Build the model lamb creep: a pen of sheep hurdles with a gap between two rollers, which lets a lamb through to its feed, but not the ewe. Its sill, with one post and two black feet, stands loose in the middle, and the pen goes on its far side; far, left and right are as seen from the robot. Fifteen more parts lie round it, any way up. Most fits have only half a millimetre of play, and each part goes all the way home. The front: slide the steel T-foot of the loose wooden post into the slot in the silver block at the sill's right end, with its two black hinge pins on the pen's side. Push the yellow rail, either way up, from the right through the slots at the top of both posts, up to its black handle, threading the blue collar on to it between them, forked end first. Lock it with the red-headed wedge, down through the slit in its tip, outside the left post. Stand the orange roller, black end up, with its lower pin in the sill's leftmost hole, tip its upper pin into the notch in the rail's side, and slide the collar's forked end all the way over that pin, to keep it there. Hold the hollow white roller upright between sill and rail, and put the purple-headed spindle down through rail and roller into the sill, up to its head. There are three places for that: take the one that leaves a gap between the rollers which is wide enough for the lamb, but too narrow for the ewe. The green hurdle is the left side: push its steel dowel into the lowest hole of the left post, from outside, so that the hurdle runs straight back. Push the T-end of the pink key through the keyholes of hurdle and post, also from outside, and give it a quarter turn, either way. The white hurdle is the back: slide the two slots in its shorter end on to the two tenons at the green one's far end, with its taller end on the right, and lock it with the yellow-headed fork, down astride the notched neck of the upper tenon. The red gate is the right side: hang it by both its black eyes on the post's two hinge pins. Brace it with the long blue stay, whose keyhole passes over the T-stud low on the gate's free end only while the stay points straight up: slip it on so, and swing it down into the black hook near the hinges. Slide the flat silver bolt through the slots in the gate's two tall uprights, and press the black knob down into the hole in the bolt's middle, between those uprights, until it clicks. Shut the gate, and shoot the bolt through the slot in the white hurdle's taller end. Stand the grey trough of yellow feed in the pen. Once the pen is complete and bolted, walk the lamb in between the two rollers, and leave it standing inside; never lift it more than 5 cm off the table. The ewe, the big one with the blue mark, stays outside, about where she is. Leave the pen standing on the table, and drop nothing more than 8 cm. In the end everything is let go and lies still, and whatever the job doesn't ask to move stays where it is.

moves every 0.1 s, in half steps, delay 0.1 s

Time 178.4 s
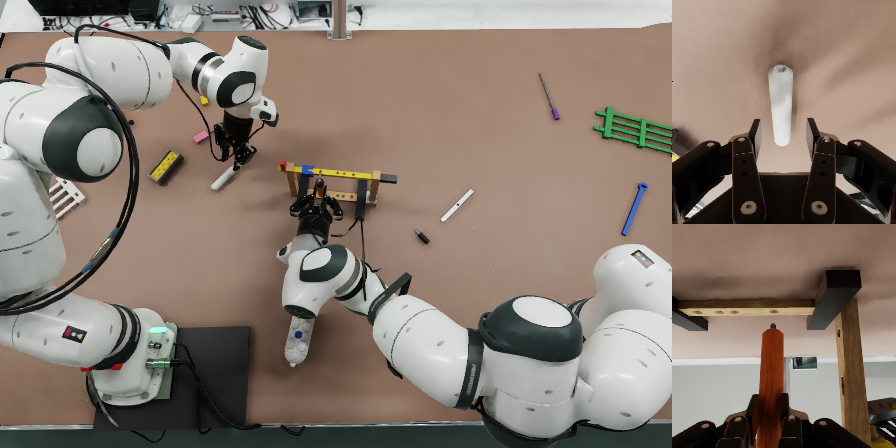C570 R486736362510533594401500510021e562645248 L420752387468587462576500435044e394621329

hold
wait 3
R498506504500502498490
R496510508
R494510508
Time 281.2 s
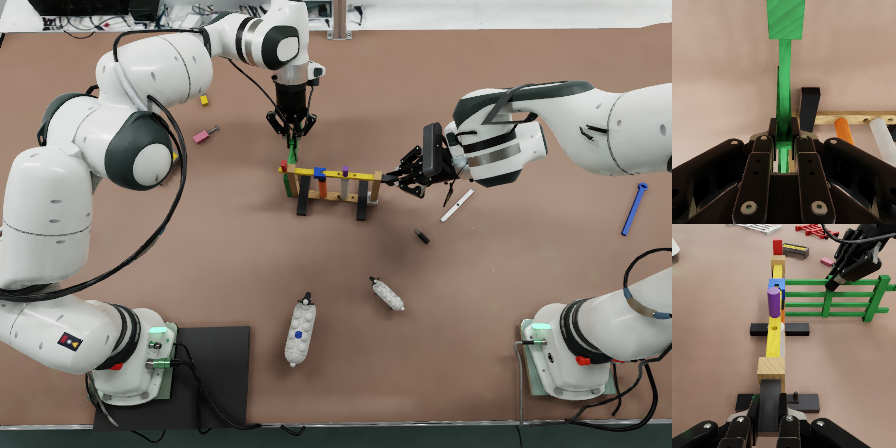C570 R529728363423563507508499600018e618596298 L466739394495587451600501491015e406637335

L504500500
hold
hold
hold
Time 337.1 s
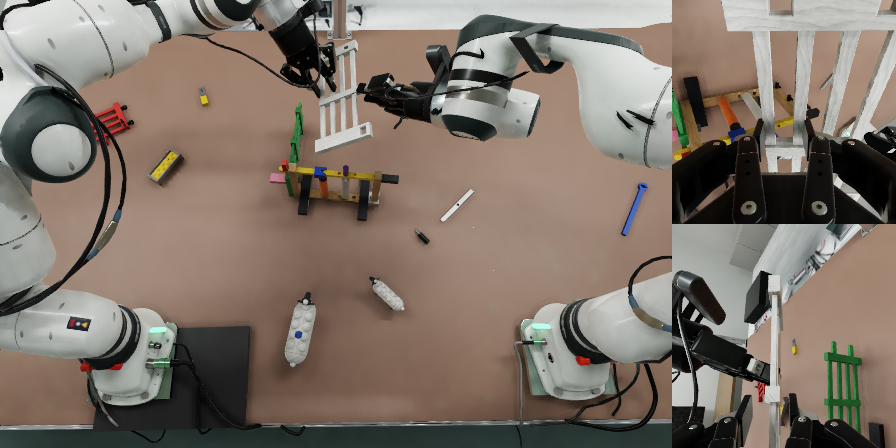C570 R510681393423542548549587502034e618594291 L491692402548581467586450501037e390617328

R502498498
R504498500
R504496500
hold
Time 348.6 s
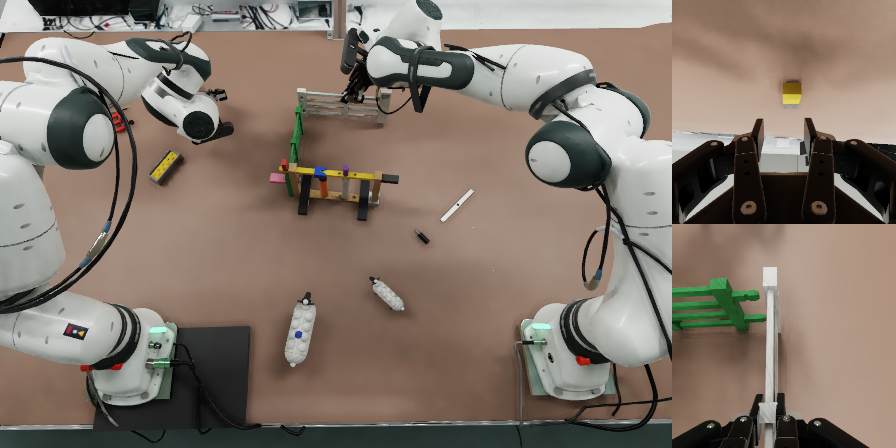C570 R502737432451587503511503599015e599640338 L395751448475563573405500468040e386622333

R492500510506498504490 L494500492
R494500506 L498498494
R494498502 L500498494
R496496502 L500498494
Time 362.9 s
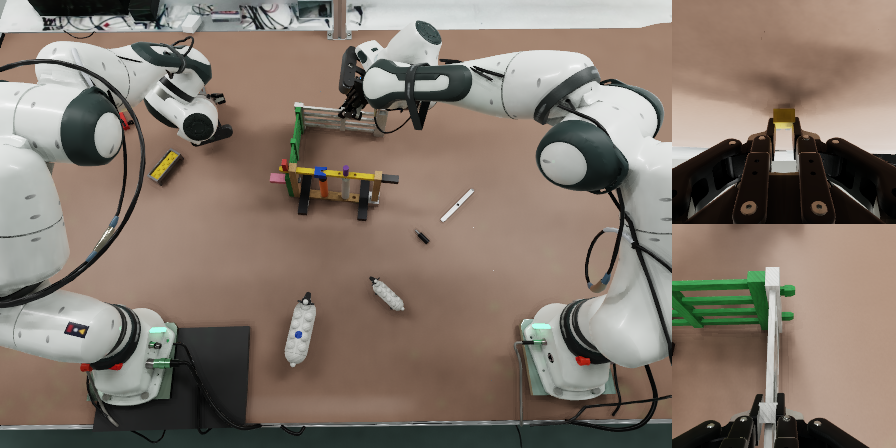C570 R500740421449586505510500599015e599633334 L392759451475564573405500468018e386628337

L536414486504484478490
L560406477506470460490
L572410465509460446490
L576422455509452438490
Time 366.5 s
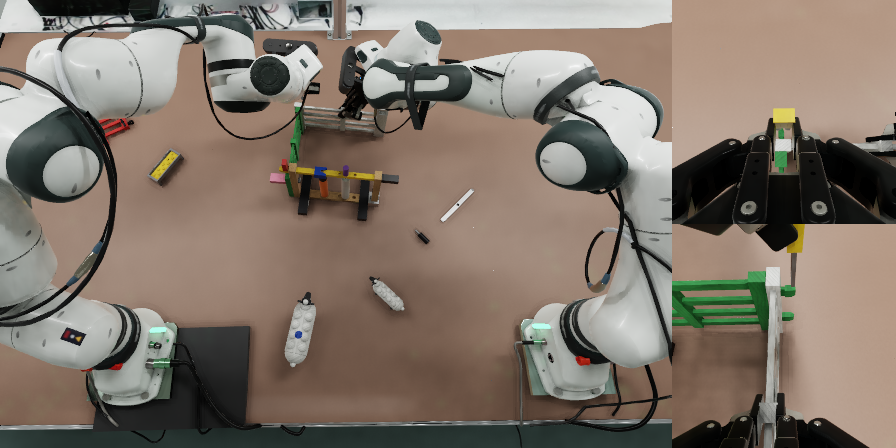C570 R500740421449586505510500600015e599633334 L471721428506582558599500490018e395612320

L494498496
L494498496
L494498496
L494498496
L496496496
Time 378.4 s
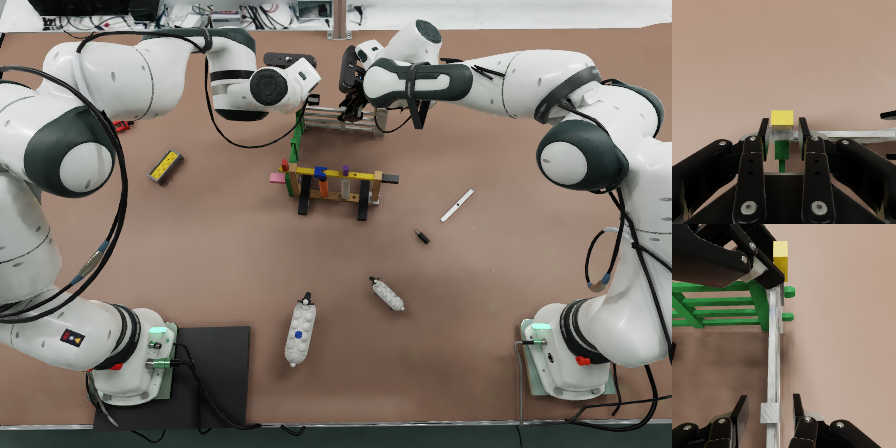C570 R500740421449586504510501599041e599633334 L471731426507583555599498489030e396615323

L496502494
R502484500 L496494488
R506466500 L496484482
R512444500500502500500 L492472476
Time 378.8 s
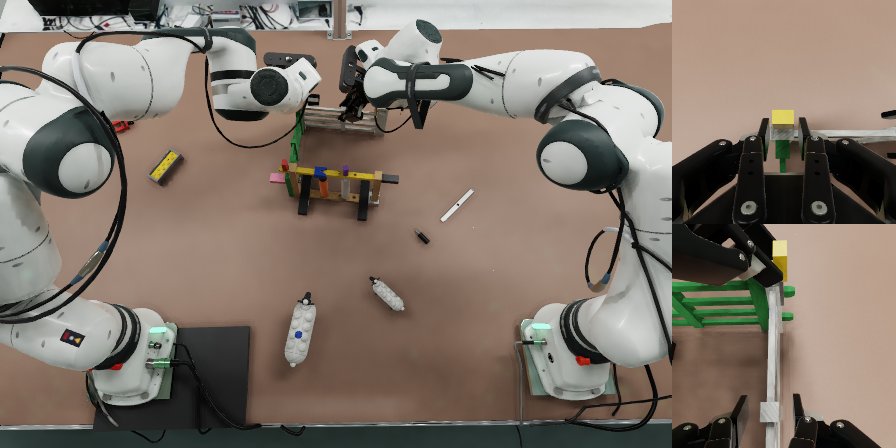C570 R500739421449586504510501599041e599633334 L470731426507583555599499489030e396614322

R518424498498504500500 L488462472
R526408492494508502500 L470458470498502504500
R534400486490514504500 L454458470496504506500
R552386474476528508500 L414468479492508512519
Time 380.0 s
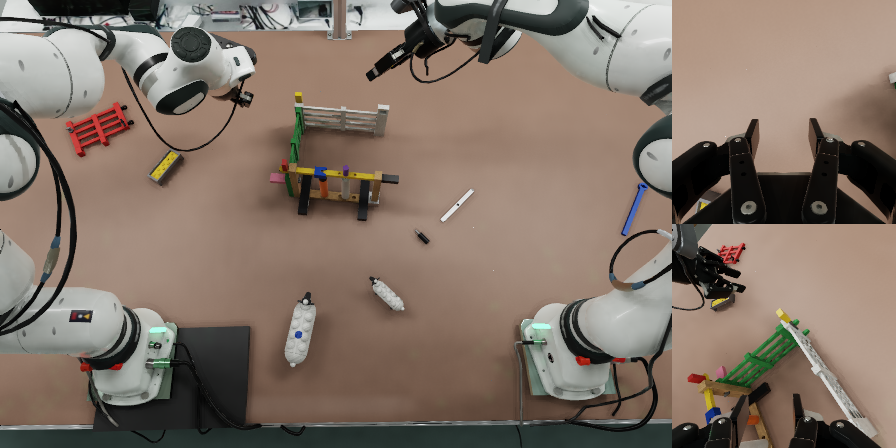C570 R519691414431572495552554567041e617606316 L423727422495594535592517466048e378603313

R563402421442554525500 L320534514468534524500
R559414425444550525500 L320536520466536522500
R557422429446548525500 L322540528466536518500
R553448434452544524500 L324544536464536516500
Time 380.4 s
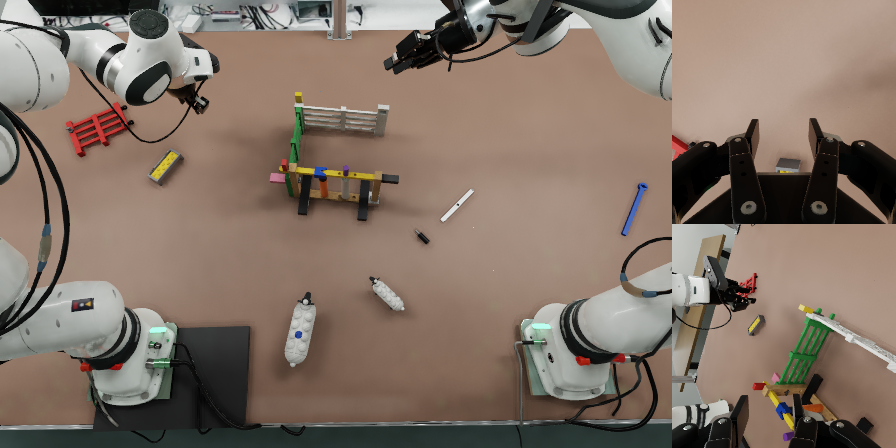C570 R526675404420560494555577532041e623598304 L393731421486597518581522446048e370604314

R551468442456540522500 L324552542462534514500
R538488458470528514500 L322556546462534512500
R526498472482518508500 L318558550462534510500
R516498484492510504500 L317558552464532508500
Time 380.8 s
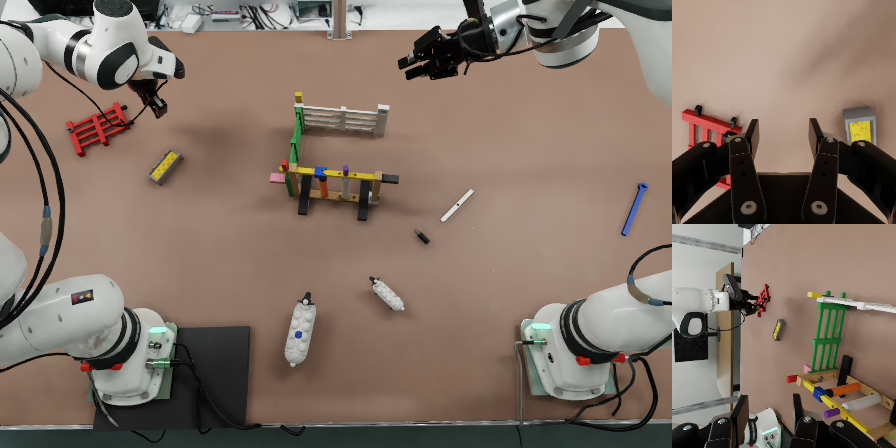C570 R532670397414550496550586506041e626594295 L364736421479598501567515427048e362609320

R510496492496508502500 L315556552466528508500
R508494494498506502500 L332552550472524508500
R508494496 L346548549478520508500
R508494496 L372548545484516508500
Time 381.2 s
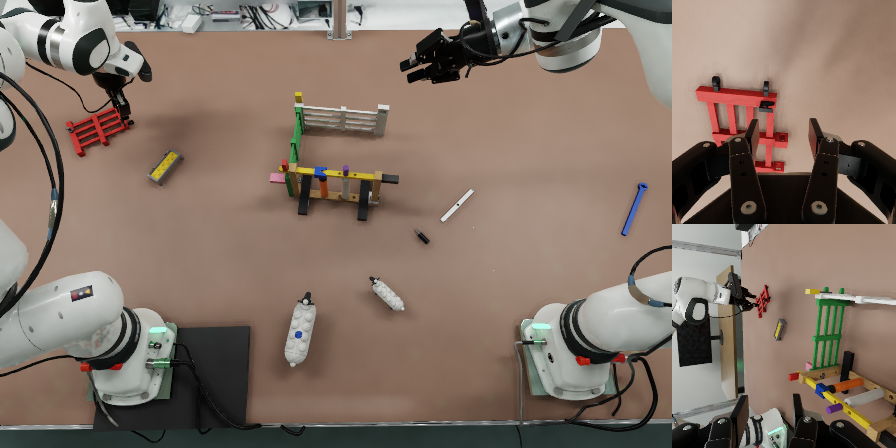C570 R532670396413549497549587502041e627593293 L339742424476596486555501416048e355618328

R508496496 L388546541488514508500
R506498498 L416550535494510508500
L436552529498506508500
L456542526500504510500
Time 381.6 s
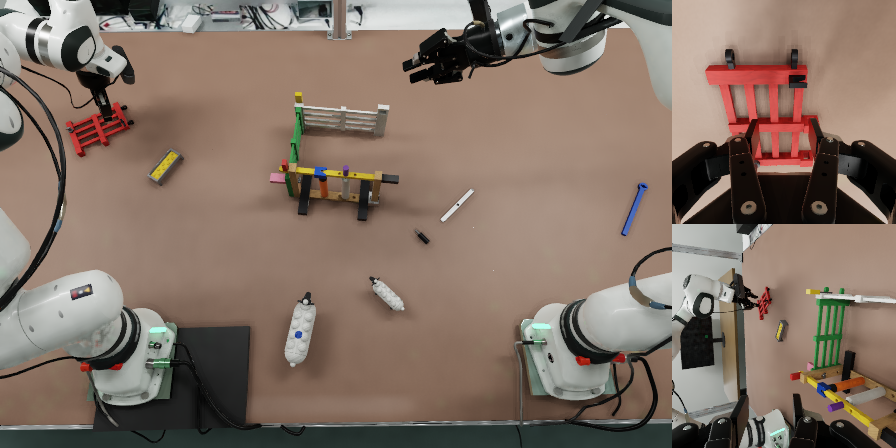C570 R533669396413549498549587501041e627593292 L326747426475595480550495413048e350626333

R498504504 L466528524502502510500
R498504506 L470516524502502510500
R498502506 L472510524504502510500
R498502506 L472508524504502510500
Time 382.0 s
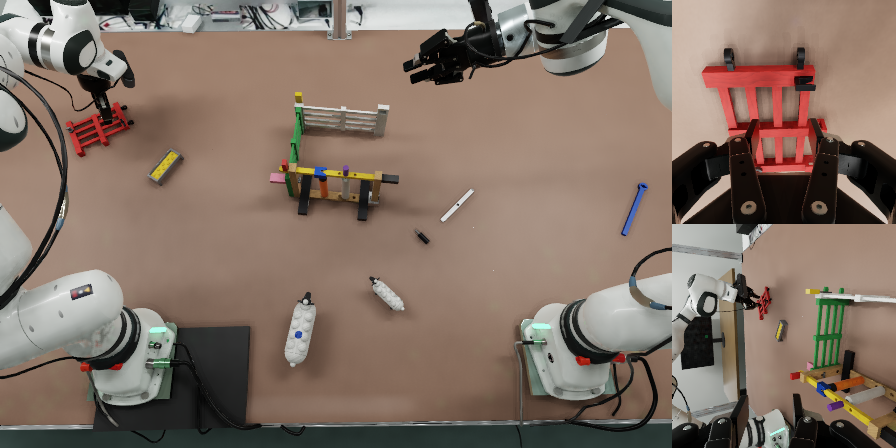C570 R534669395413549498549587501041e627593291 L325751426475595479549494413048e349628335

R496502504 L472510522504502510500
R496502504 L478512520502500508500
R496502504 L486512516
R496502502 L494510510
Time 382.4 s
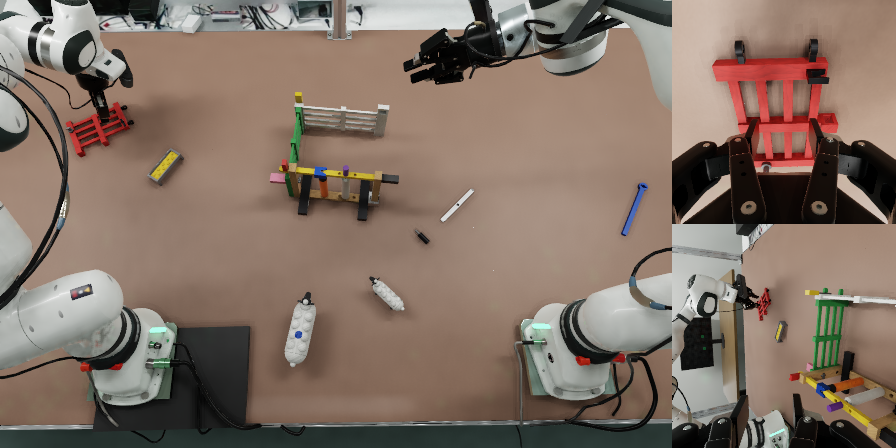C570 R534669396413549498549587501041e627593291 L322751428472594480548496412048e349630335

R496502502 L498504506
R496502502
R496502502 L500494498
R496502502 L500494496
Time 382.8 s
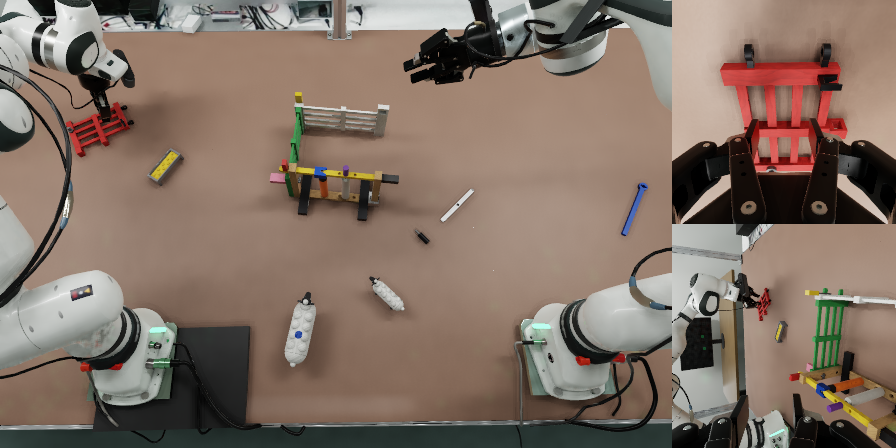C570 R534669396413549498549587501041e627593291 L321752429471594481549497413048e349632337

R496502502 L500494494
R496502502 L500496494
R496500502 L500496494
R496500502 L500496494
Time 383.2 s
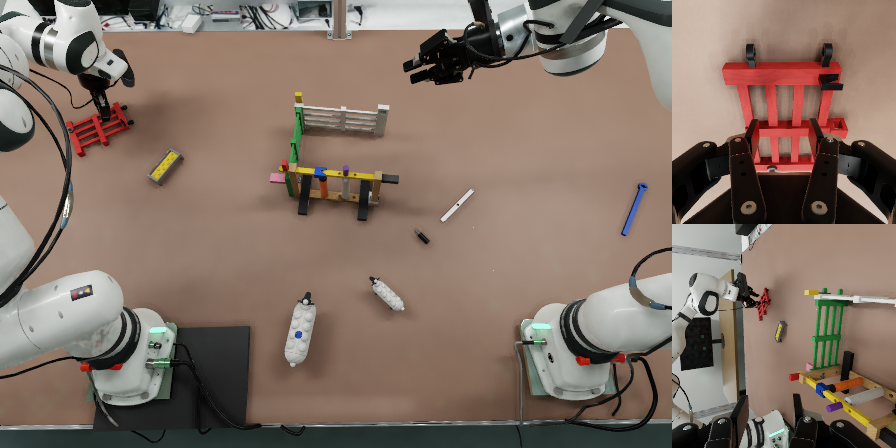C570 R534670396413549498549587501041e627593291 L321752430471594481549497413048e349632337

R498498504 L500496494
R498498504 L500496496
R500498504 L500496496
R500498502 L502496496
L502498496
L502498496
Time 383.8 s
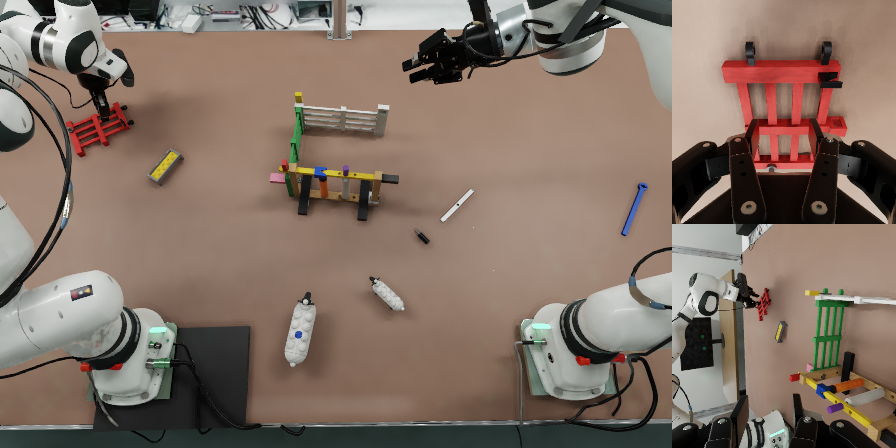C570 R533670396413549498549587501041e627593292 L321752429471594481549497413048e349632337

L502500496
L502502496
L502502496
hold
hold
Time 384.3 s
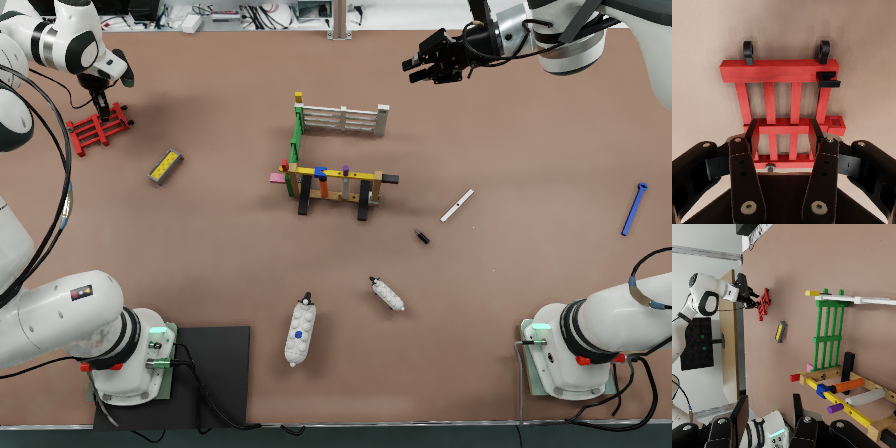C570 R533670396413549498549587501041e627593292 L321752429471594480549497413048e349631337

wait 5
L498512500
L498522500
L496532500
L496540502
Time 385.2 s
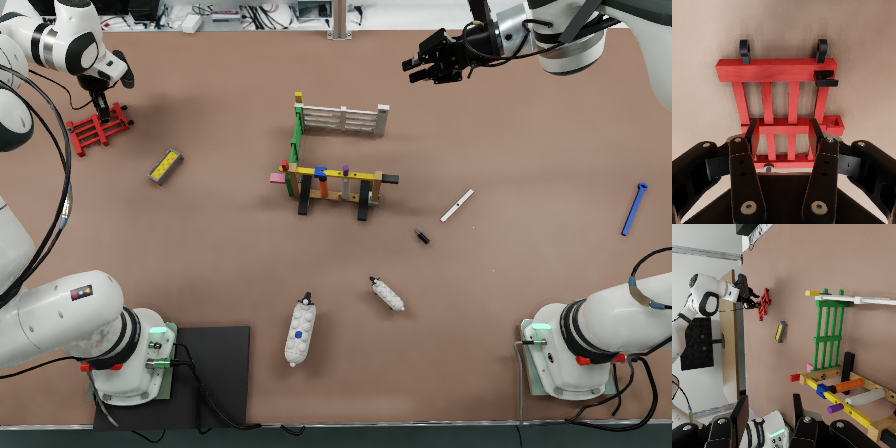C570 R533670396413549498549587501041e627593292 L321752428471594480549496413048e349631336

L496542504
L496540508
L496534510
L498526512
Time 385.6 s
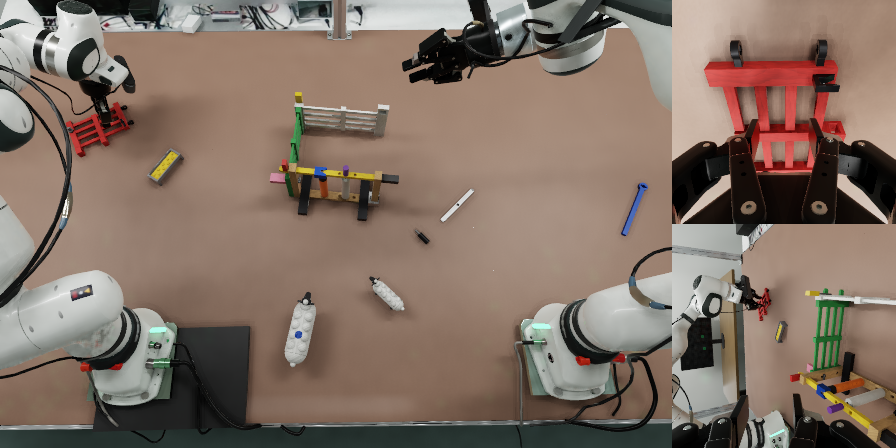C570 R533670396413549498549587501041e627593292 L321756427471594480549496413048e349632337

L498520512
L498516514
L496516514
L496518514
L496518512
L496520512
L498520512
L498520512
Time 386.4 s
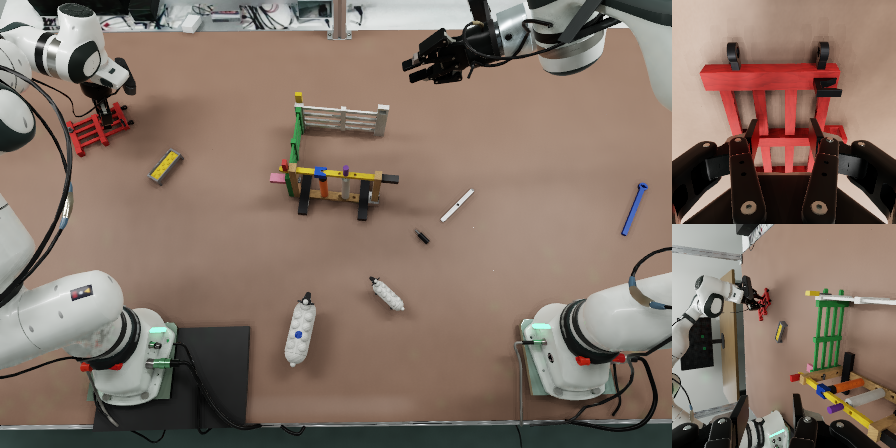C570 R533670396413549498549587501041e627593292 L320758427472594480549496413048e348633337

L498518514
L496518514
L496518514
L496516512
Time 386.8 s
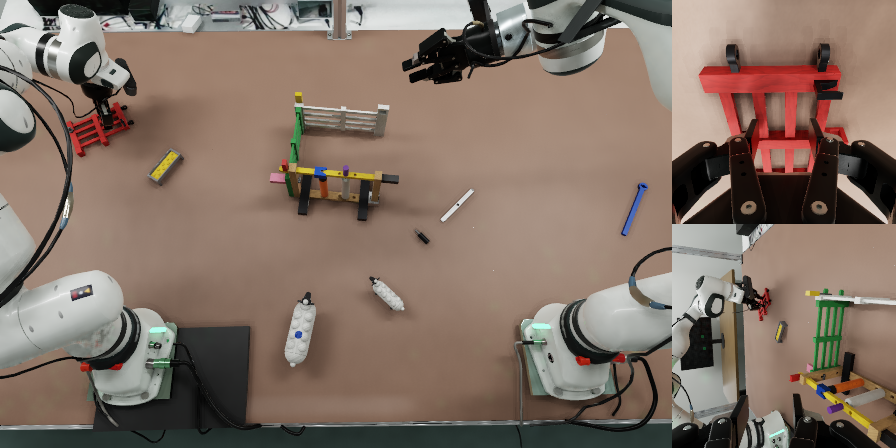C570 R533670396413549498549587502041e627593292 L321758427472594480549496413048e348633337

L496512512502500500460
L496510512502500500460
L498512510502500500460
L500514504500500500472
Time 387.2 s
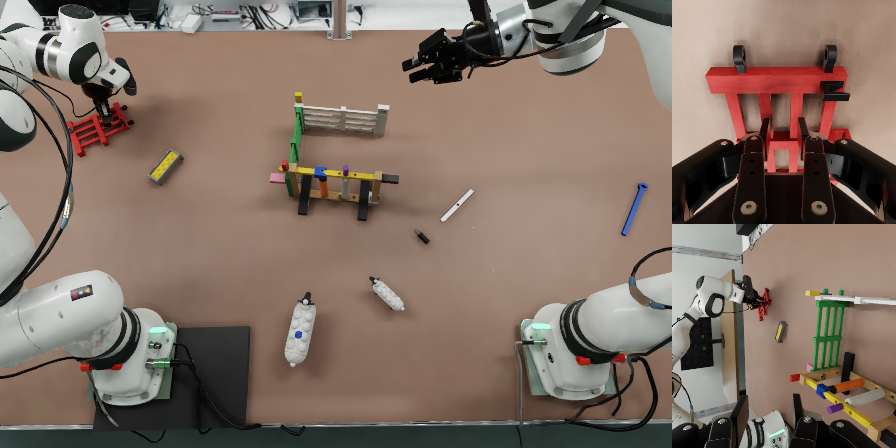C570 R533670396413549498549587502041e627593292 L320758428471594481549497413020e348634338

L502514500500500498489
L502514500498500498495
L502508502
L502506502
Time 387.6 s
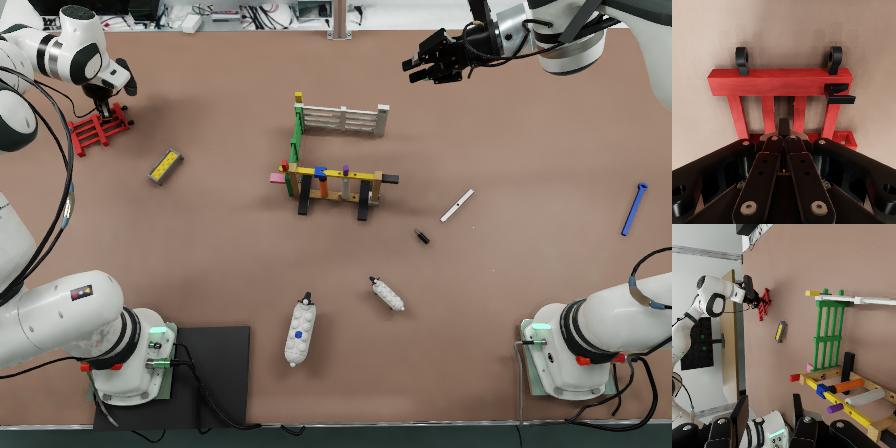C570 R533670396413549498549587502041e627593292 L320759428471594481548497413000e348634338

L502506502
L502506502
L502506502
L502506502
L502506502
L502506502
L502506502
L502506502
L502506502
L502506502
L502506502
L502506502
L502506502
L502506502
L502506502
L502506502
L502506502
L502506502
L502506502500500498540
L502506502500500498540
L502508502500500498540
L502512500500500498540
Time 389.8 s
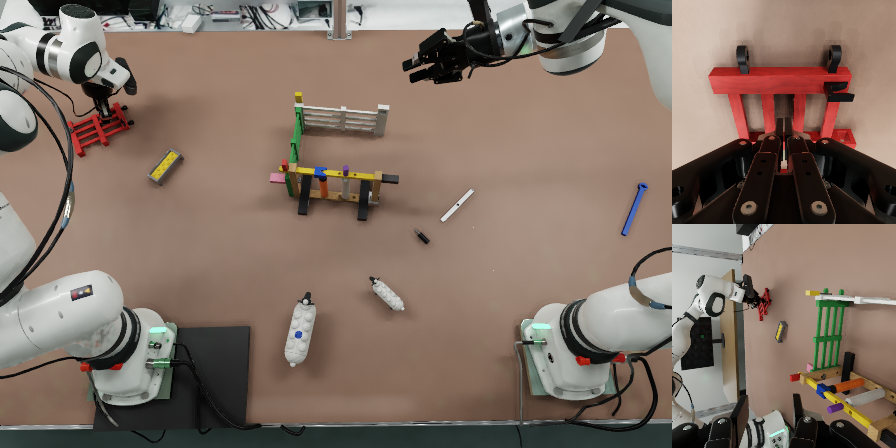C570 R533670396413549498549587502041e627593292 L320759428471594481549497413010e348634338

L502514500500500498531
L502512502502500498512
L500502504
L498488504
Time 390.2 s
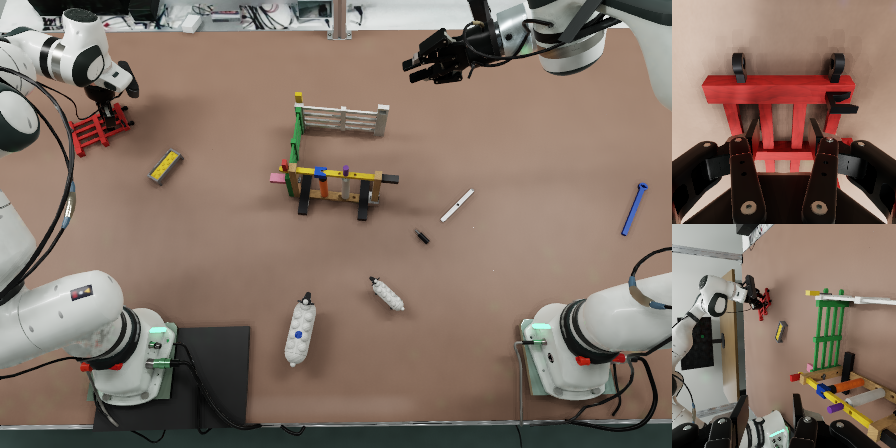C570 R533670396413549498549587502041e627593292 L320762428471594480549496413048e348636339

L498490504
L498490502
L498490500
L500490498
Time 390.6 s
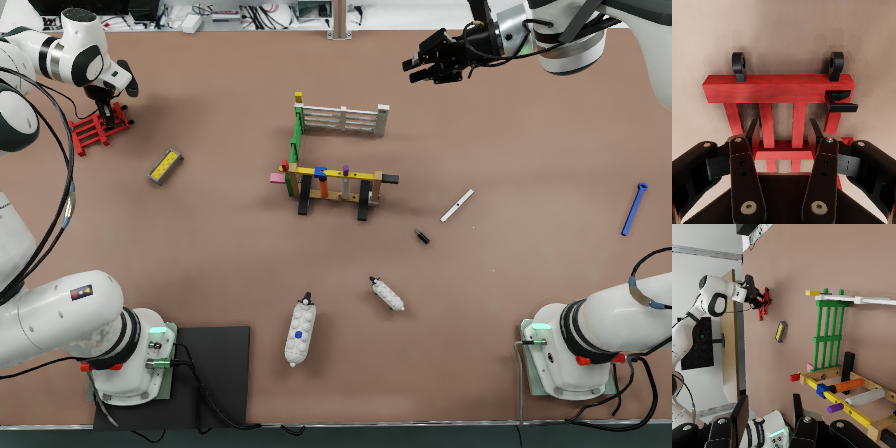C570 R533670396413549498549587502041e627593292 L320761428472594481549497413048e348636338

L500492498
L502492496
L502492496
L502494496
L504482496
L506470496
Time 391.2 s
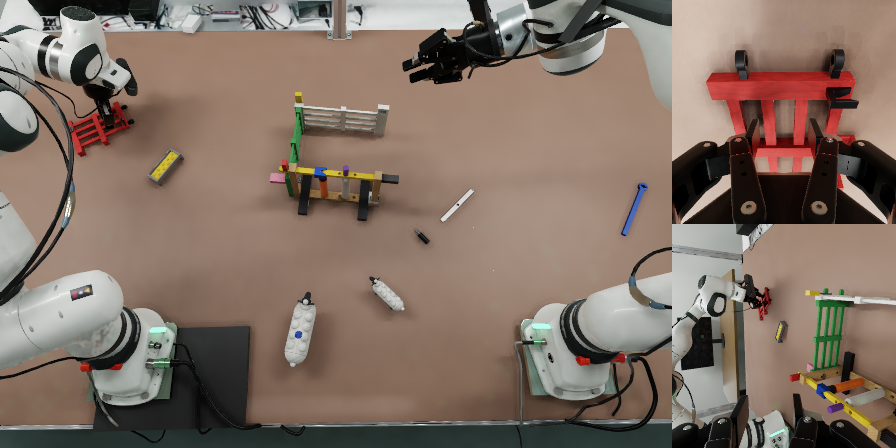C570 R533670396413549498549587502041e627593292 L320760429471594482549498413048e348635338

L510454496
L514444494
L518438494
L522438492
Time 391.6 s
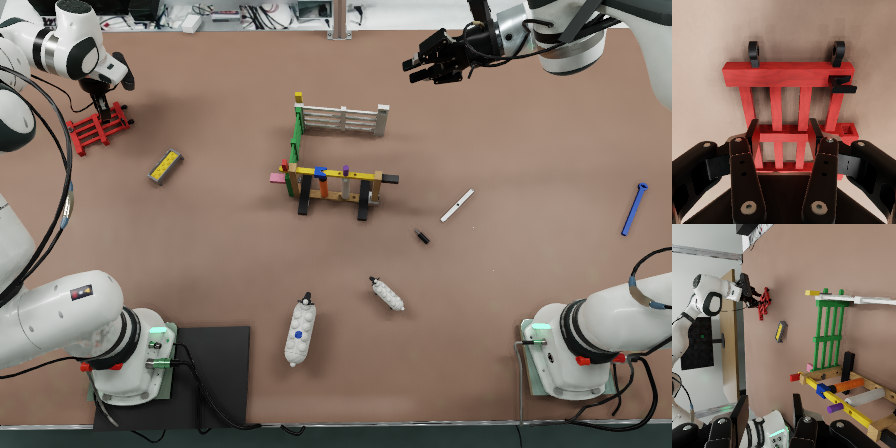C570 R533670396413549498549587502041e627593292 L319754430470594483549500413048e348633337

L522446490494500496500
L522452488494500496500
L520472488494502494500
L518486488494502494500
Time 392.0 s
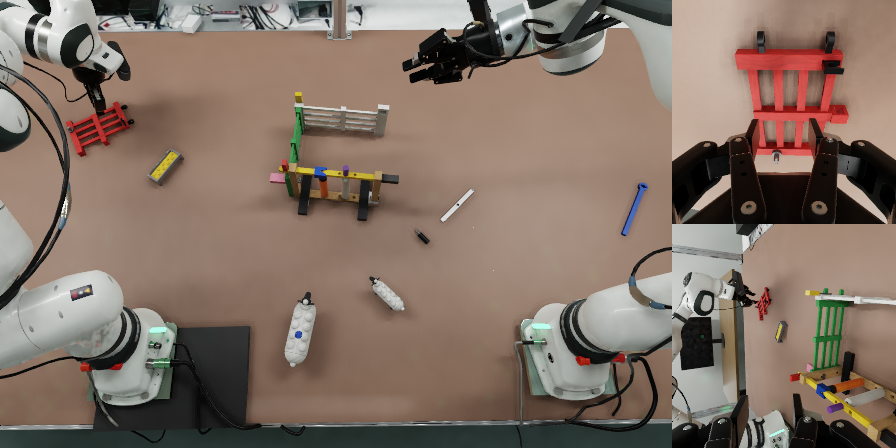C570 R533670396413549498549587502041e627593292 L320746431469593483549500413048e350629335

L518498488494502494500
L516504488496502494500
L516506488496502494500
L516504488496502494500
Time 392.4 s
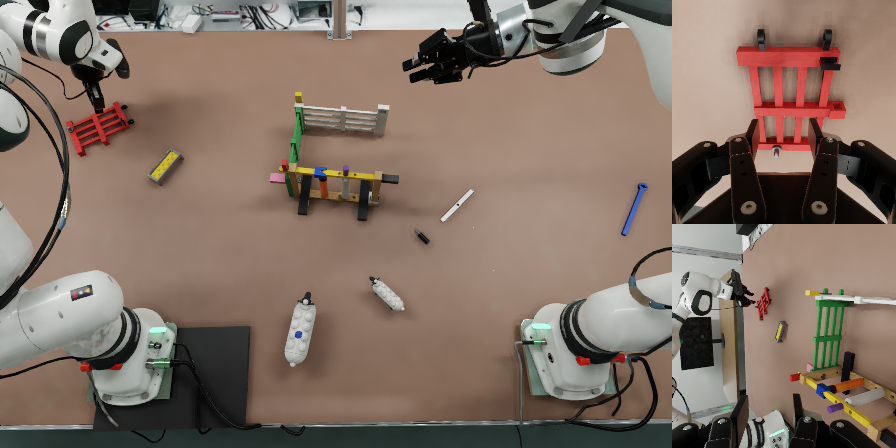C570 R533670396413549498549587502041e627593292 L321744431469593482549500413048e350628335

L514504490496502494500
L508500492
L504498496
L500496498
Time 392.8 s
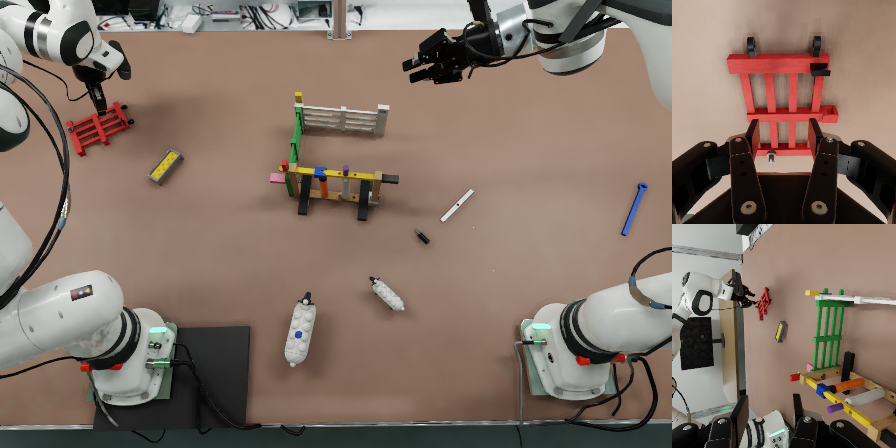C570 R533670396413549498549587502041e627593292 L322745430471594481548497413048e350628335

hold
hold
hold
hold
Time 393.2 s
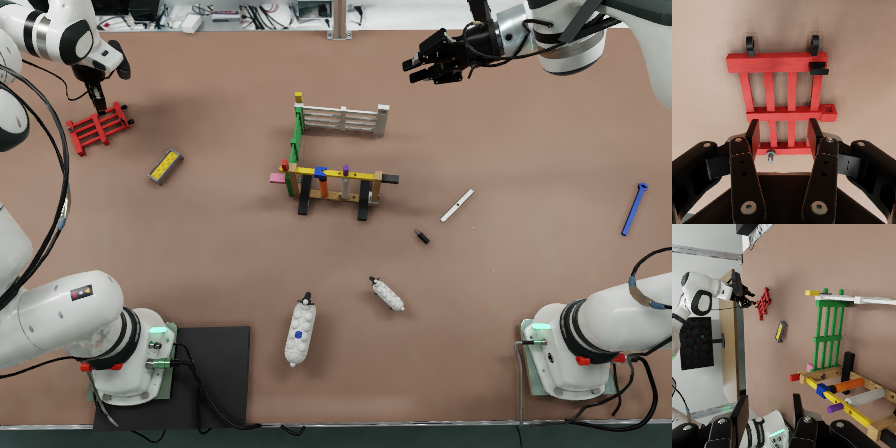C570 R533670396413549498549587502041e627593292 L322745430472594481548497413048e350628335

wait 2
R484500496498496500500 L498516500
R468498492496494500500 L496528502500498500500
R430500483492484500500 L494542502
R398500479486476498500 L490552504
R376502483482470498500 L490546508
